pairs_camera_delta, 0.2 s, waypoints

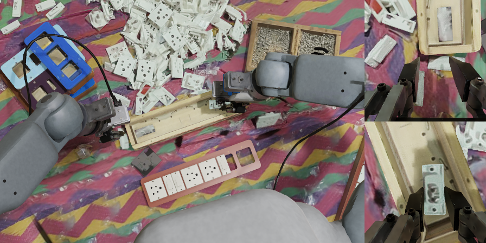R 106 -47 1460, -34 19 92, -2 -98 19, 24. L -159 13 1406, 33 8 94, 29 94 -18, 36. Camera 1450, 0 -19 -98

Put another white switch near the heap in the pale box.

R: position x=-1 y=-2 z=-11 rotation rx=+0.0 ry=+0.2 rz=-0.1 grip=+14 | L: position x=-17 y=+0 z=+2 rotation rx=-0.1 ry=-0.4 rz=+0.5 grip=+1
